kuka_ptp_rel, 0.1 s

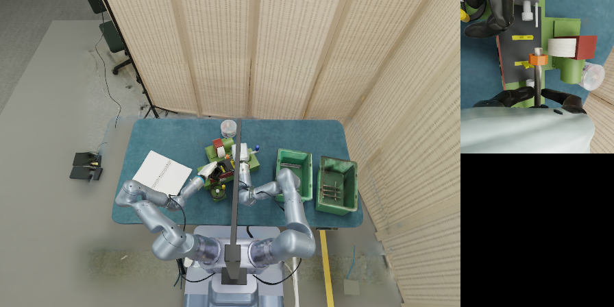R joints 83 -99 23 -92 -9 89 -59, 498 5 213, 31 13 -94, 86 37 34, 9, tips 1 107 99, -20 120 129, -26 79 87, -42 75 79, -59 69 78. L joints -46 -72 -13 -117 43 53 -4, 381 56 206, -8 -87 -49, 98 -15 12, 34, tips 3 90 120, 21 121 145, 30 69 105, 44 68 91, 58 62 77. Camera -152 -7 1407, 48 3 -88, 3 -100 -2

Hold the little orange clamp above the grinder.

R: PTP_REL {A1 -1.46, A2 1.19, A3 -0.46, A4 -2.76, A5 -0.11, A6 1.63, A7 0.20}
R: GRIP(0.0)
L: PTP_REL {A1 0.23, A2 -2.55, A3 -1.25, A4 1.02, A5 -0.62, A6 0.94, A7 -1.38}
L: GRIP(40.6)
